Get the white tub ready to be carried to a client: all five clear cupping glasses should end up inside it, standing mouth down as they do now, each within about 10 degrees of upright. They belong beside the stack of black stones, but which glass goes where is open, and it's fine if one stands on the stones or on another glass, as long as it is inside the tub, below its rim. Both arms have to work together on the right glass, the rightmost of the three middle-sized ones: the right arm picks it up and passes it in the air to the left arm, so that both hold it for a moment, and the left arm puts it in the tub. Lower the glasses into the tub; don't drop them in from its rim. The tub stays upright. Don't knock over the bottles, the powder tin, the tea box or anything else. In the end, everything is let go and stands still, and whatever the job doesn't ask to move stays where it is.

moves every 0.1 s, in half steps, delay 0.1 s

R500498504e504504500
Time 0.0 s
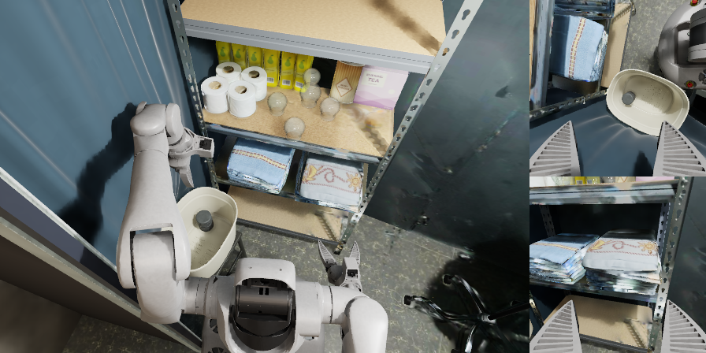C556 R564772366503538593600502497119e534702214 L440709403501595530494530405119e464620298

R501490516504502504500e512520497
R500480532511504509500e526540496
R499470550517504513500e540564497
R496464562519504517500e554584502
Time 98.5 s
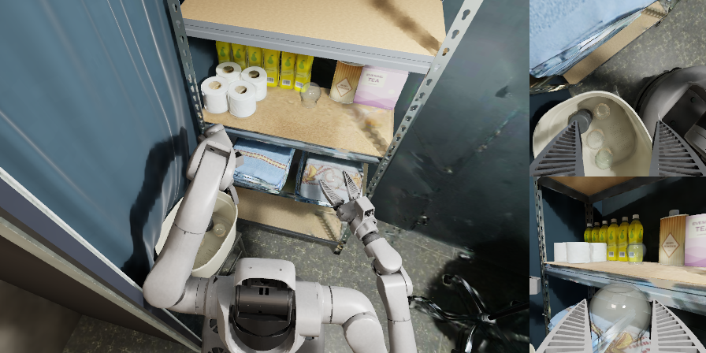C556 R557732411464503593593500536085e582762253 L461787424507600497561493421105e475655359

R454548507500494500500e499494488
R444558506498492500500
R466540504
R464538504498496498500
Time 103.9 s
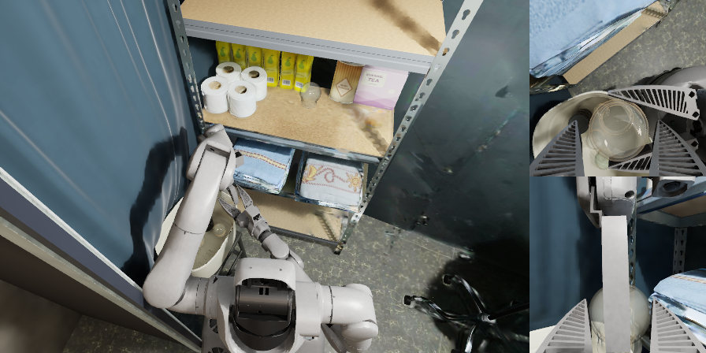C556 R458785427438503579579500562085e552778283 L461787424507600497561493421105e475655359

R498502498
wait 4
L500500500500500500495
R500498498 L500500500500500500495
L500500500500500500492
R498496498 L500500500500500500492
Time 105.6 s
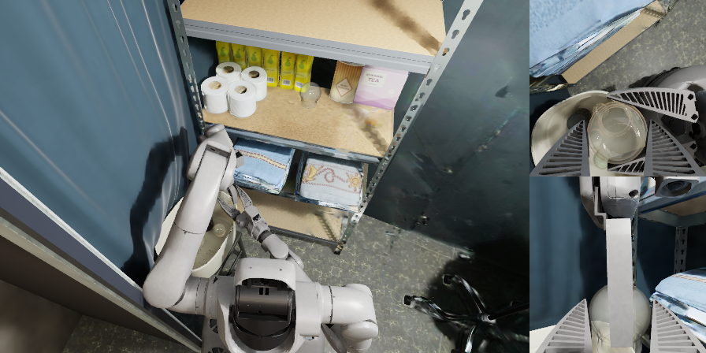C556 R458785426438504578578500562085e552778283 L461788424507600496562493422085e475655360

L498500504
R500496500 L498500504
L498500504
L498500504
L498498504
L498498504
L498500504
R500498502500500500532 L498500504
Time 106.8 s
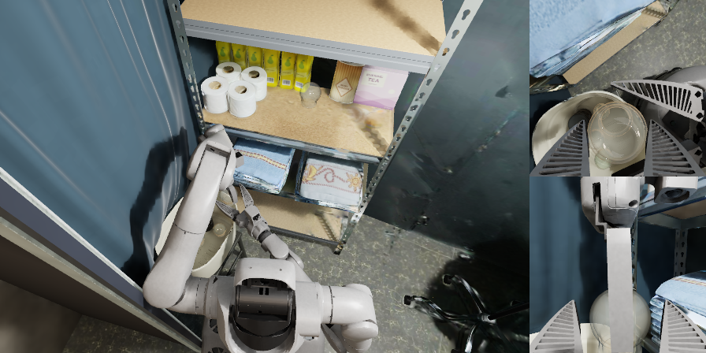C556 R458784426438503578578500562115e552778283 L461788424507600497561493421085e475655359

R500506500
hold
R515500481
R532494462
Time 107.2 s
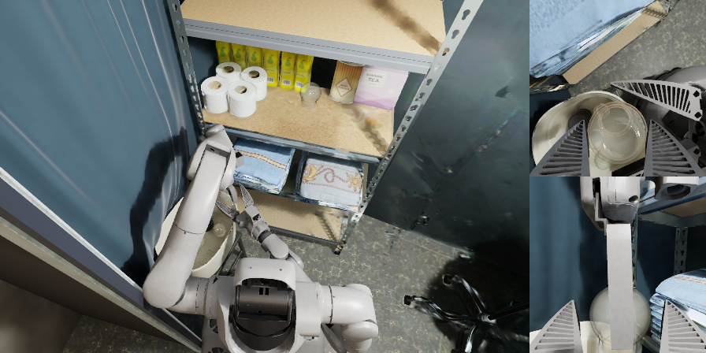C556 R458784426438503578578500562116e553778282 L461788424507600497561493421085e475655359

R549492451
R553488446498504500500
R551488447
R561466460498514500500
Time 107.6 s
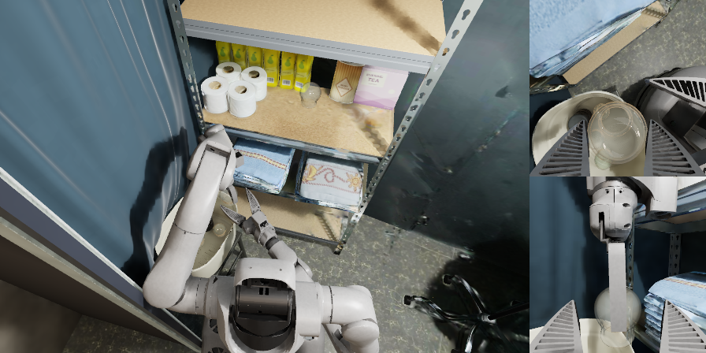C556 R466780417439503579579500561116e559776273 L461788424507600497561493421085e475655359

R572442473498522500500
R573422487498528500500e509480449
R572418499498530500500e496486464
R566414502500530500500
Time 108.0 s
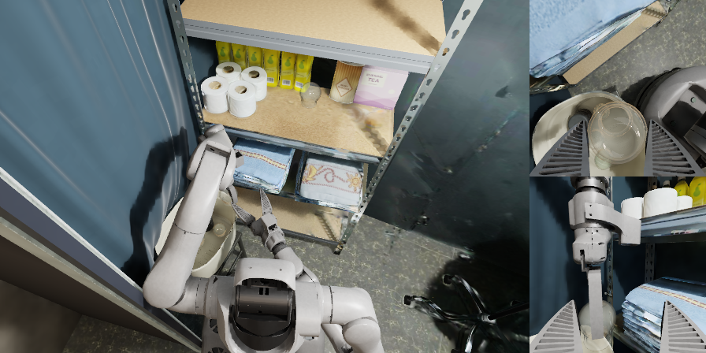C556 R480767414452503588588500548116e561773263 L461788424507600497561493421085e475655359

R567412506498530502500
R567412512498530502500
R569410517500532502500
R570408523500532502500
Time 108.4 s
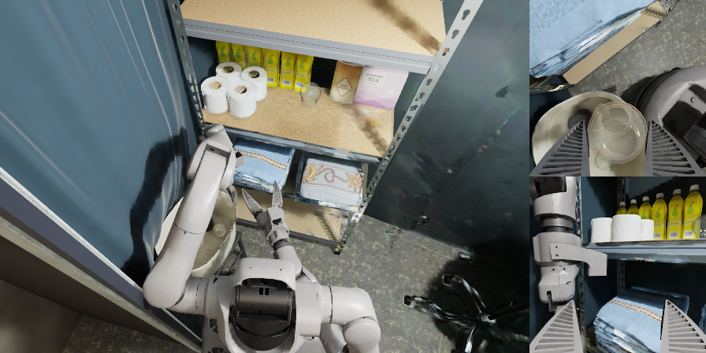C556 R493750415472504596596500528116e554772261 L461788424507600497561493421085e475655359

R568406528500530502500e440520564
R568404534502530502500e435520584
R569402538502530500500
R567404540502528502500
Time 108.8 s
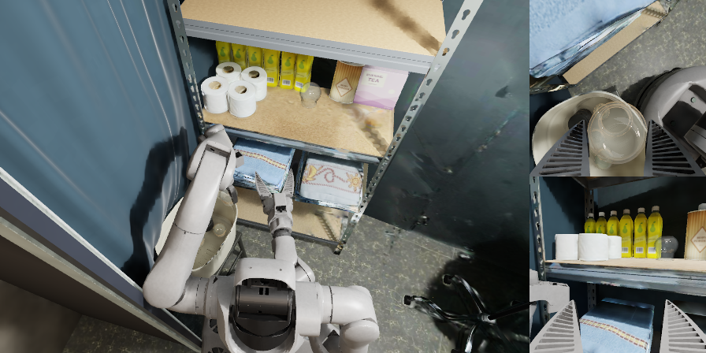C556 R507734421493504600600500507116e541775272 L461788424507600497561493421085e475655359

R567402542502528502500
R565404546502528502500
R559406548502528502500
R548430555502520502500
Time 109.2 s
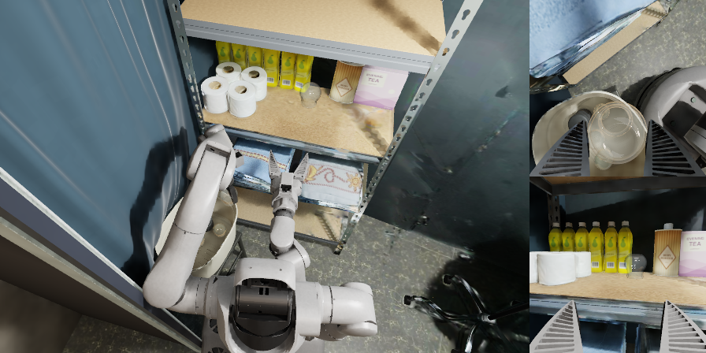C556 R521717429513504599599499487116e525773294 L461788424507600497561493421085e475655359

R540452561502512502500
R534466562502510500500
R522480567
R515490571
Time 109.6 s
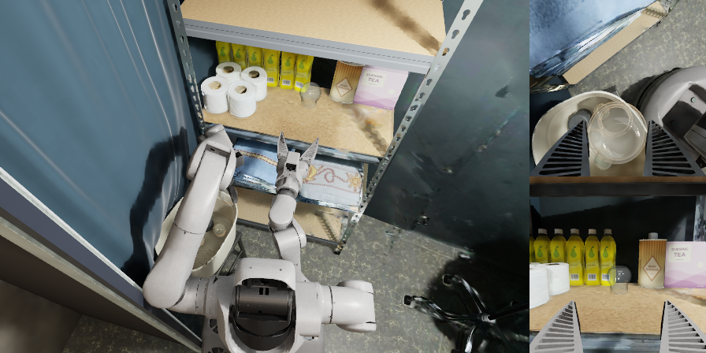C556 R529709441523504597597500477116e518767310 L461788424507600497561493421085e475655359

R515494573
R507494544
R507494546e515496539
R512498561e521494549
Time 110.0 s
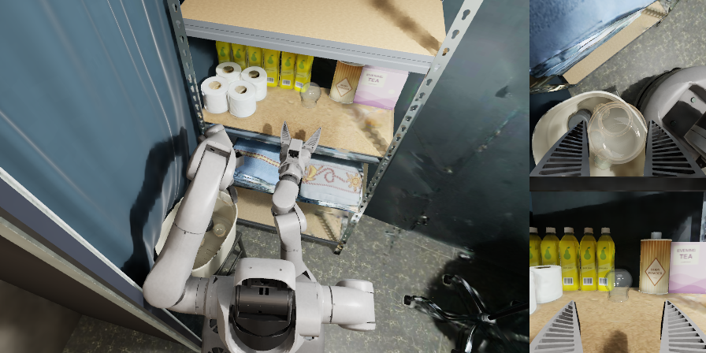C556 R532709453523504597597500477116e518765318 L461788424507600497561493421085e475655359

R523496573
R511494543
R507496542
R509500547
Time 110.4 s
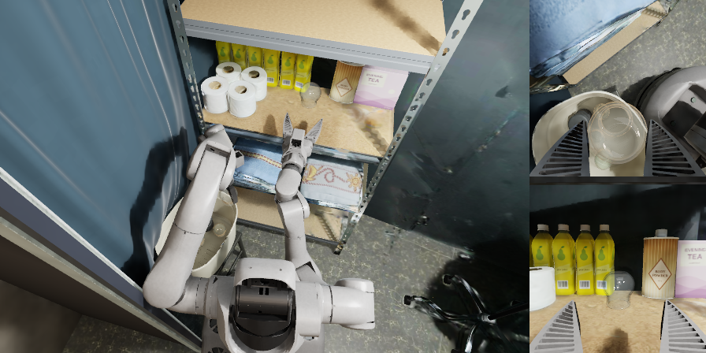C556 R535709463524503597597500476116e521763325 L461788424507600497561493421085e475655359

R511498549e527494540
R509496540e531496538
R514494531
R510496525
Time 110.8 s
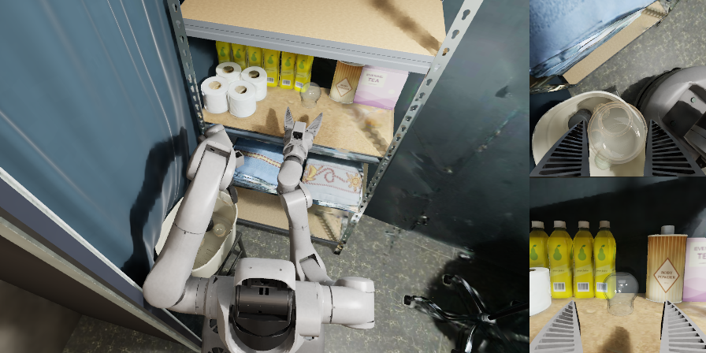C556 R536709472523503597597500477116e525762331 L461788424507600497561493421085e475655359

R507498522
R505498518
R505498516e521500519
R505498514e525500518
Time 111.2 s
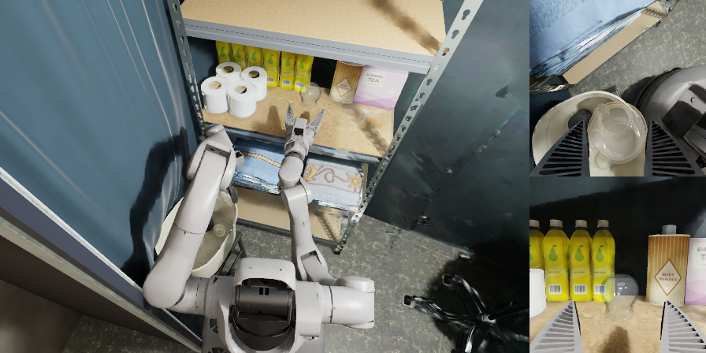C556 R537709475523503597597500477116e526761334 L461788424507600497561493421085e475655359

R511496511
R507498512
R507500512
R505498510
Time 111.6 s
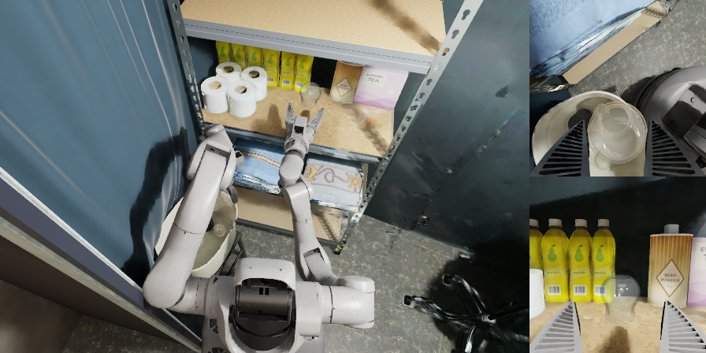C556 R538709477523503597597499477116e529761336 L461788424507600497561493421085e475655359

R502498506e517500511
Re515502509
R506496502
hold
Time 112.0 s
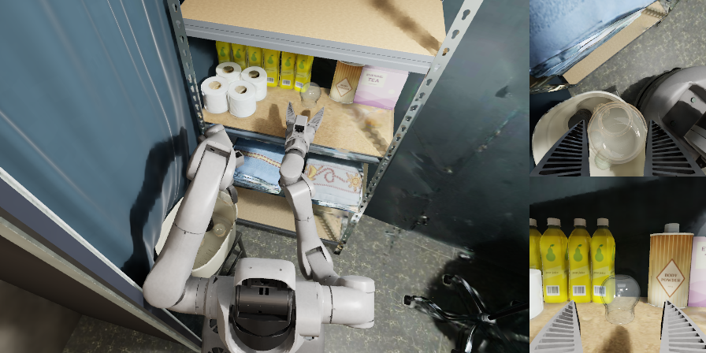C556 R538709478523503597597500477116e530761337 L461788424507600497561493421085e475655360

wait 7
L492516501e499510508
L472560502500506502500e490530527
L449622493498512504500e479560549
L434676476496516504500e470590566
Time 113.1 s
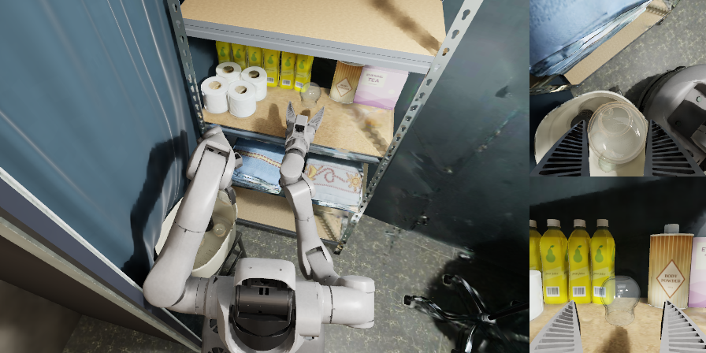C556 R538709478523503597597500477116e531761337 L457795426506600498559495420085e474659363

L429710453496516502500e465616571
L431722426496516500500e462630563
L437714402494516498500e461636551
L449688393494512496500e462628537
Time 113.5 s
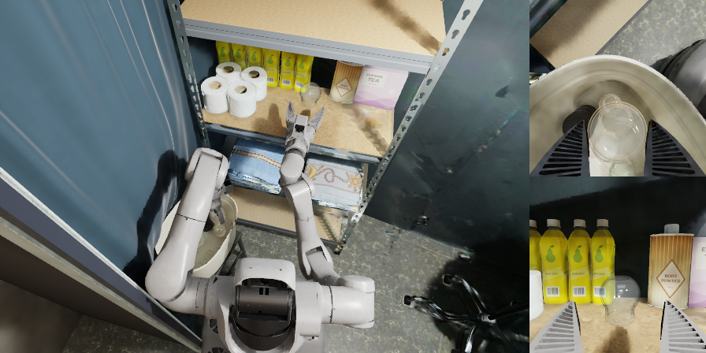C556 R538709478523503597597500477116e531761337 L443833419504600498550497413085e468679374

L463646398494508494500e469606522
L477592425496504496500e481570509
L491542460e492532503
L497512484
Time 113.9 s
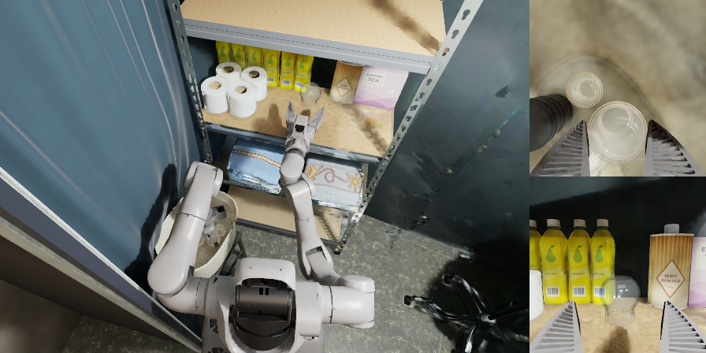C556 R538709478523503597597500477116e531761337 L437857404506600496545494411085e462697379

L498504494
L498502496
L498502496
L500502496
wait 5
R503502512 L500508500
R507506522 L500514500
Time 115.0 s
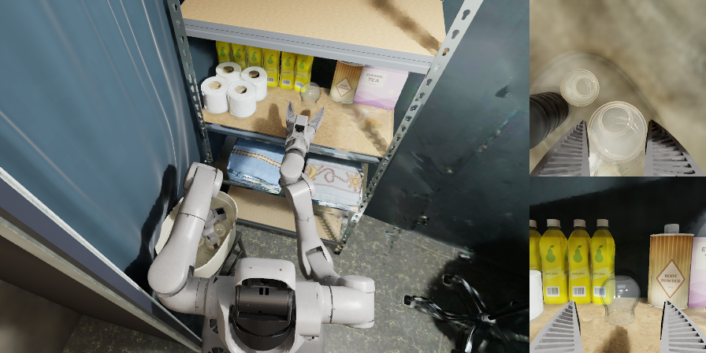C556 R538709479523503597597500477116e531761338 L437858403506600496545493411085e462698379

R506506528 L498516500
R506506528 L498516500
R506504530 L498516500
R506504530e523494520 L496518500
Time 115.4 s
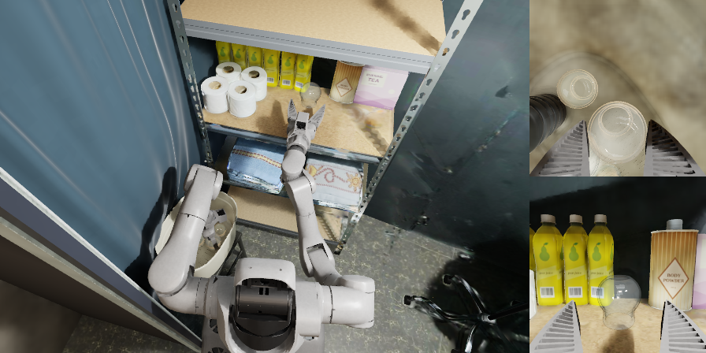C556 R540711484523503597597500477116e532760340 L437861403507600496545493411085e462701379

R504504530e525494520 L496518500
R507500520 L496512500
R505500518 L496512500
R505502522 L496512500
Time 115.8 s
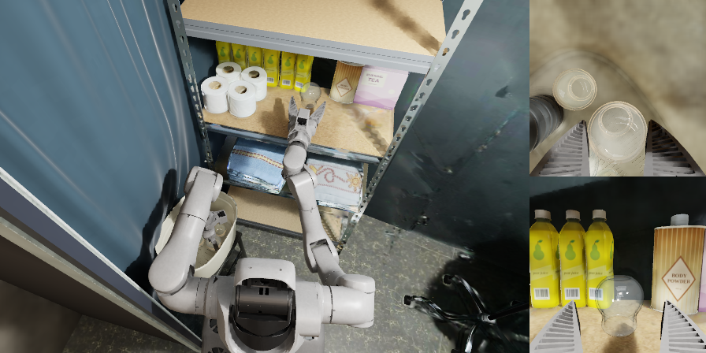C556 R541712489523503597597500477116e535759343 L437864403507600496544493411085e461703379

R506502526 L496514500
R504500524 L496512500
R501498520 L496512500
R501498518 L496510502e506516496
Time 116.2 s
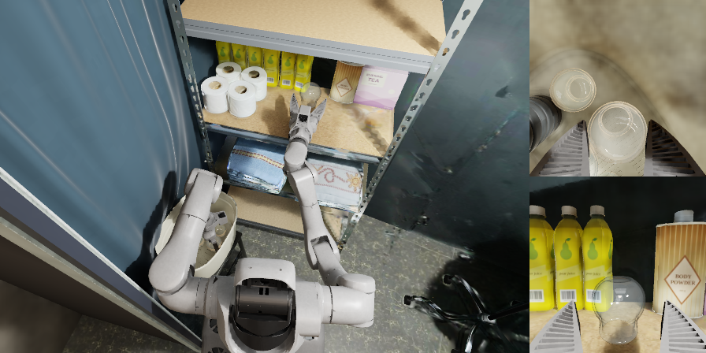C556 R542712493524503597597500476116e536757345 L437866403507600496544493411085e461706379

R501500518e515494513 L496510502e508516495
R503500516e515494513 L504510498
R503498514 L504508498
R497500512 L500506500
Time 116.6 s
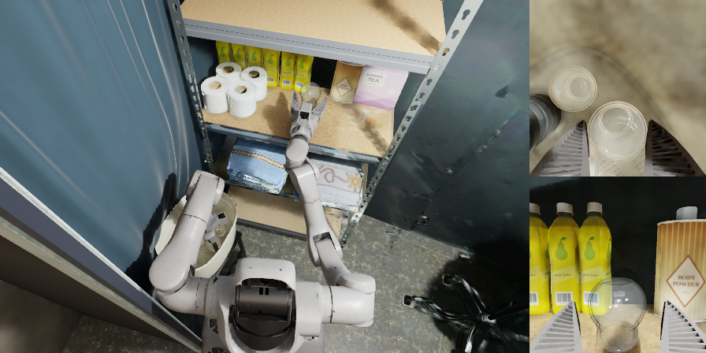C556 R544712497524503597597500476116e538756347 L437868403506600496545493411085e462708378

R495500510 L500506500
R497500510 L500506500
R497500508 L500504500
R499500508 L500504500
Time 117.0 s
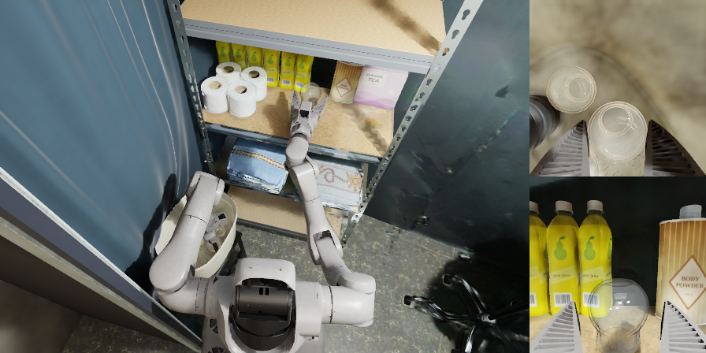C556 R544712499524503597597500476116e538755348 L437869403506600496545493411085e462709378

R498498506
R498498506 L498504500
R498500506 L498504498
R500500506 L498502498
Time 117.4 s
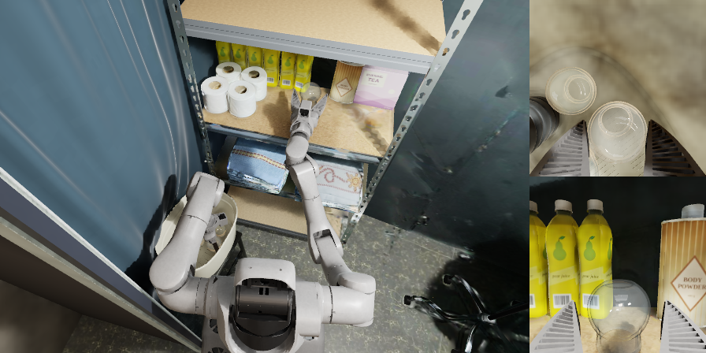C556 R544712500524503597597500476116e539755349 L437870403506600496544494411085e462710378

R500500506 L498502498
R498500506
R498500506 L498502500
R498500506 L498502500
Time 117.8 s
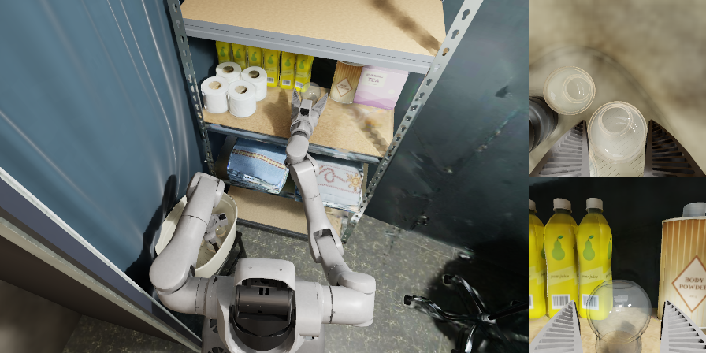C556 R544712501524503597597500476116e539754349 L437870403506600496544493411085e462711378

R498498504 L498504500
R500500504 L498504498
R500500506 L498502498
R500500506 L496502500
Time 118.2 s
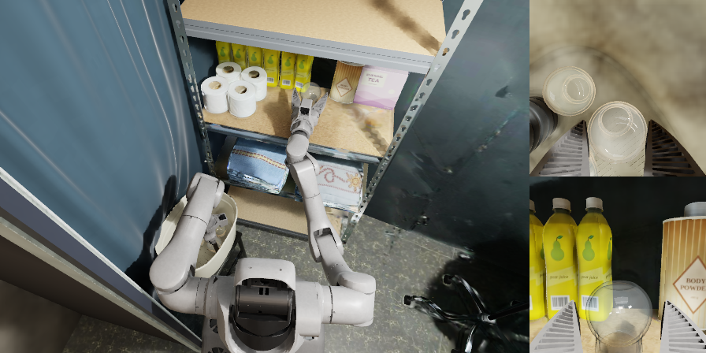C556 R544712502524503597597500476116e539754350 L437871403506600496544493411085e462711378

R498498506 L496502500
hold
hold
hold
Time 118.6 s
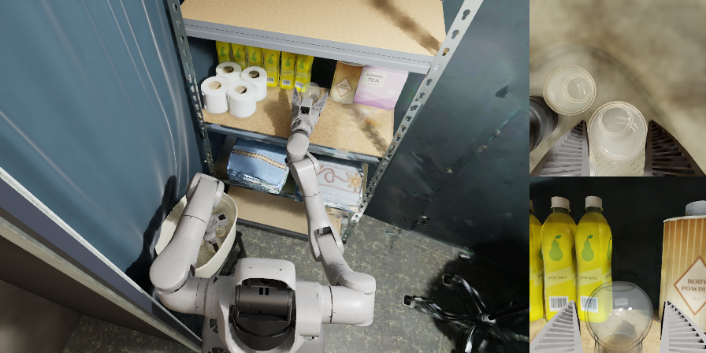C556 R545712503524503597597500476116e539753350 L437871403506600496545493411085e461711378

hold
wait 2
R500500500500500502495 L500502500500500500530
R500500500500500502495 L500502500500500500530
R498502500500500500492 L500500500500500500519
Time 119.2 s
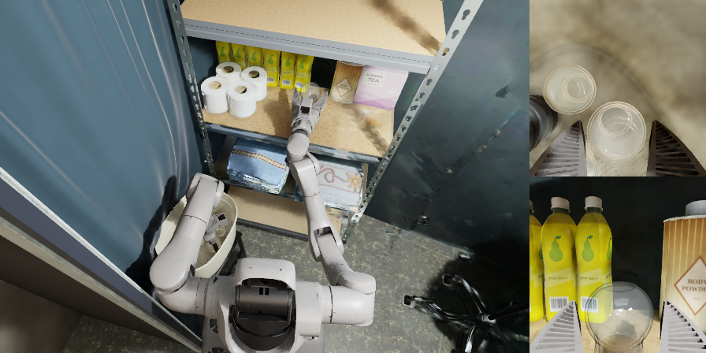C556 R545712503523503597597500477112e539753350 L437872403506600496545493411103e461712378

R498502500500500500492
R500502498500500500492 L500488500
R500502498500500500492 L500478500500500502500
R498502500500500500492 L502474504
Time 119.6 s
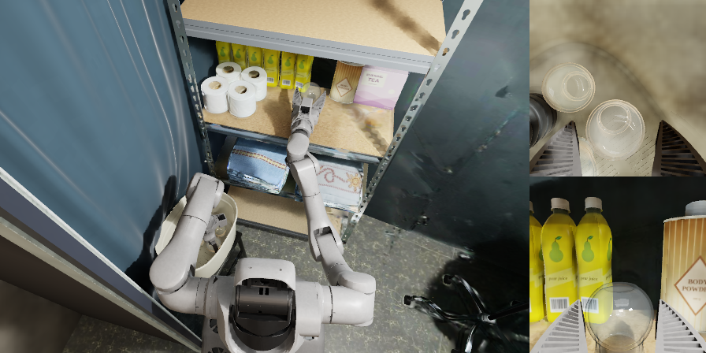C556 R545712503523503597597501477099e539753350 L436871403506600495545493411113e462711378

R500502500500500500492 L504478506
R500498500500500500492 L504480506500500502500
R500496500500500500495 L504482506
R500494500500500500495 L504482504502502502500
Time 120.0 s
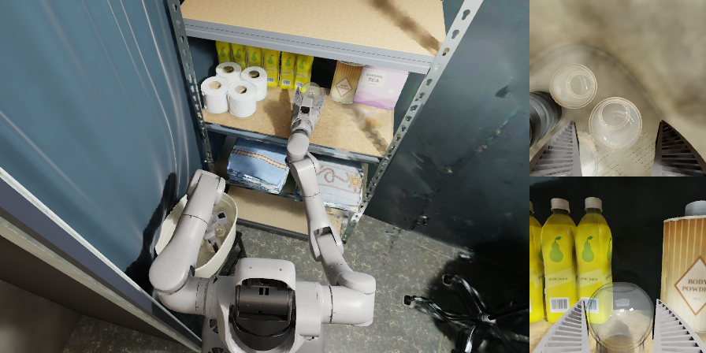C556 R545712503523503597597501477093e539753350 L436867403504600495546494411113e463707378

R500492500500500500506 L506484502
R500490500 L506486504
R500488500 L506488506500500500500
R500488500 L506490506
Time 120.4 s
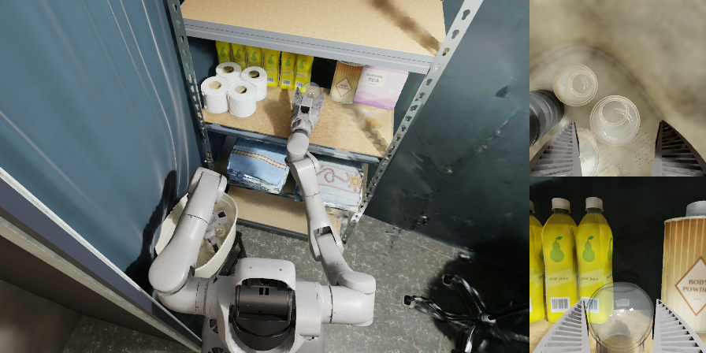C556 R544712503523503597597500477093e539753351 L436864403503600495546494411113e464704378

R502478500 L506482504500502502500
R502468500 L506472504
R504462500 L504470504502500504500
R502472500 L504480504
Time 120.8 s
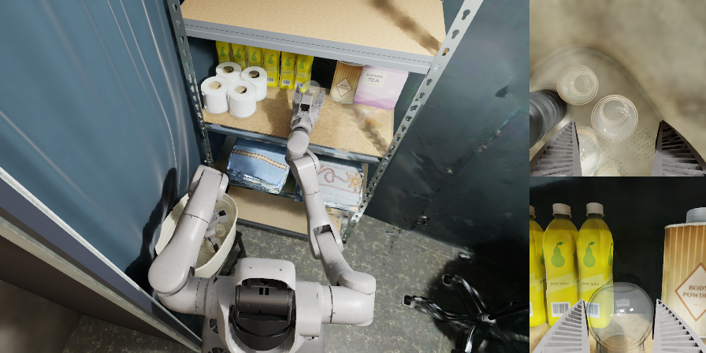C556 R544709503523503597597500477093e538751352 L436860403502600495546495411113e466701378

R502484500 L504492504
R502492500e508496505 L502498504
R504494500e510498505 L502500504
R502490500 L504500504
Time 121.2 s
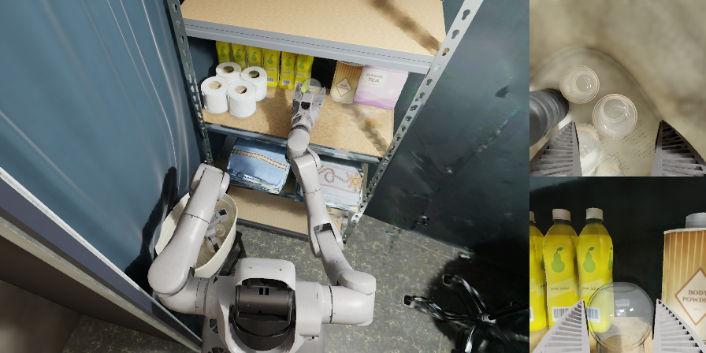C556 R544707503523504597597501477093e538750353 L436859403501600496546496411113e467699377

R498492498 L504500504
R498494498 L502500504e492496503
Le492496503
hold
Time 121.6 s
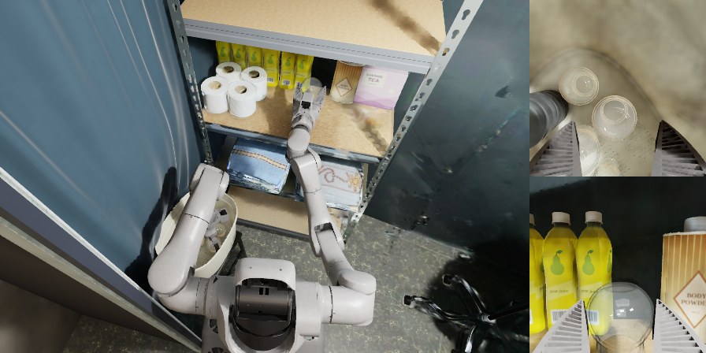C556 R545706503523503597597501477093e539750353 L437859403501600496546496411113e466699377

hold
hold
L503484508e500488500
L512446523496500502500e508458495
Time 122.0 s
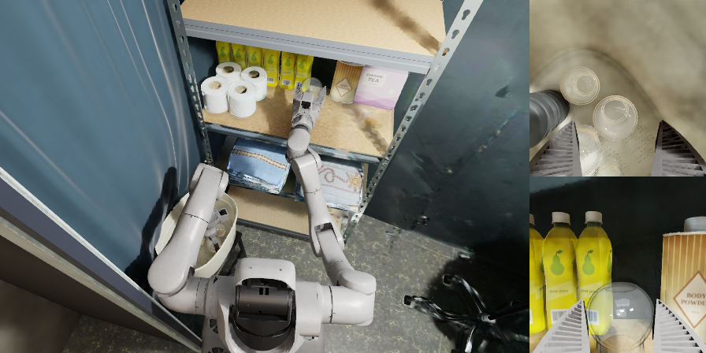C556 R545706503523503597597501477093e539750353 L437858404501600496546496411113e466697377

L525394540492498505500e517422489
L532340560492494507500e526390476
L538300562493490509500e530372462
L547276551494486506500e530366446
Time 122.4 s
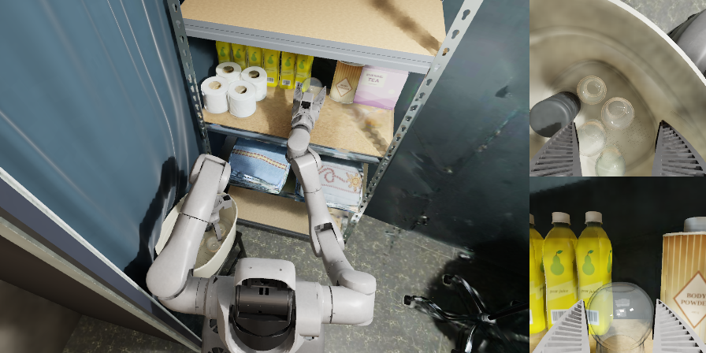C556 R545706503523503597597501477093e539750353 L442836410498599489548492413113e470682374

L550272535496482504500e530374436
L551290519498480504500e526392432
L546332505498484502500e520418441
L532392500500488500500e511450459
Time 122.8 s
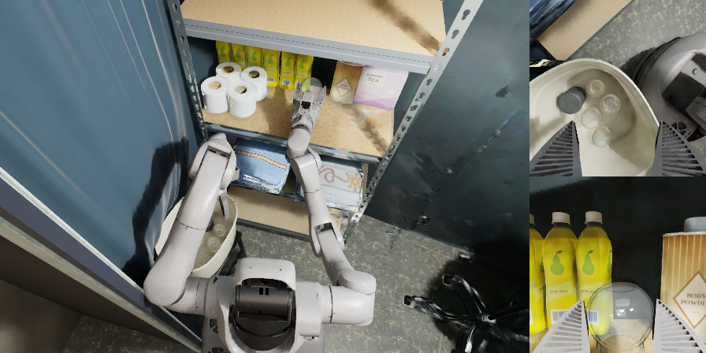C556 R545706503523503597597501477093e539750353 L451795414496599484559489420113e475661363

L514454501e505478482
L506488500
L506500498
L506500498
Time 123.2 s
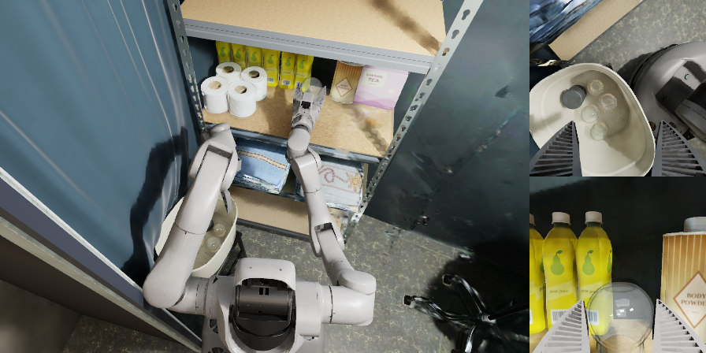C556 R545706503523503597597501477093e539750353 L453785414496599485562490422113e476655359

L506500498
L504500498
hold
hold
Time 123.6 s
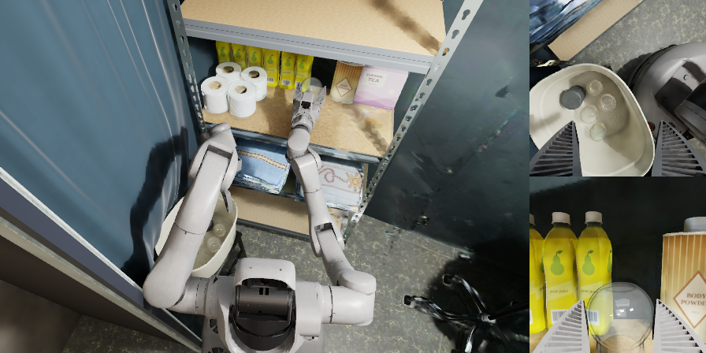C556 R545706503523503597597501477093e539751353 L454785414497599485562490422113e476655359

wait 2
R492500474
R487500449
R482512433
R481516429
R479516429
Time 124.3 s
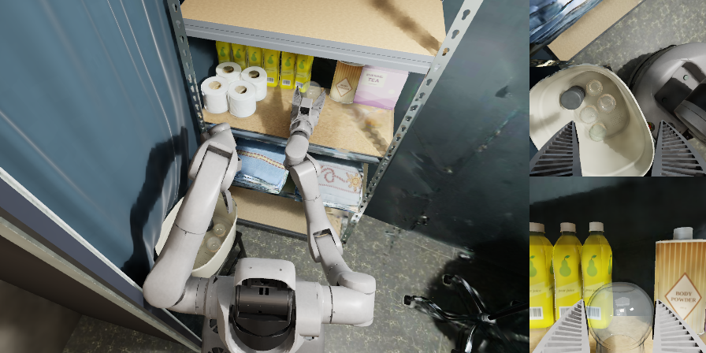C556 R542704493524502597597501476093e538754349 L454785414497599484562490422113e476655359

R479516429
R481514427
R483514427
R491514455
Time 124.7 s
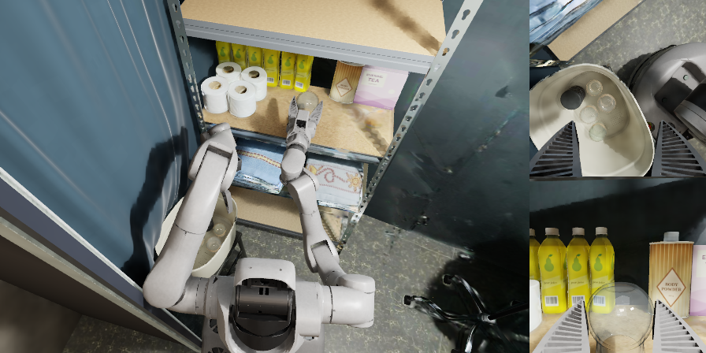C556 R538704478523502597597501477093e535760342 L454785414497599484562490422113e476655359

R493514454
R490510441
R485510427
R493512454e474510468
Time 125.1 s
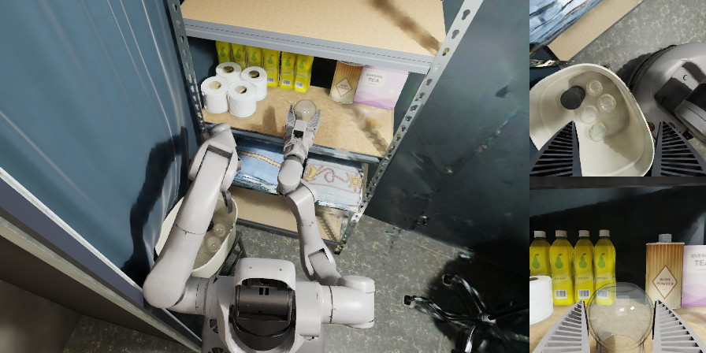C556 R535705467523502597597501477093e532763336 L454785414497599484562490422113e476655359

R495512456e472508466
R486512441
R483512427
R495512454
